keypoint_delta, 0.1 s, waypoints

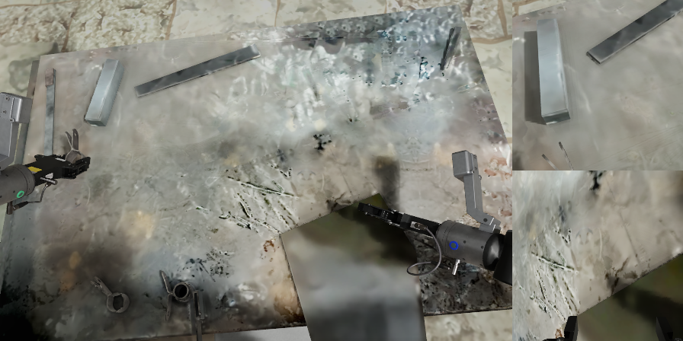R 170 747 203, -63 64 44, 68 73 -9, 65. L -438 719 324, 18 79 59, 95 0 -30, 37. Camera 820, -8 93 37, 100 8 0

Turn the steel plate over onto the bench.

R543507412504504500496499493 L500500500465501510535501489
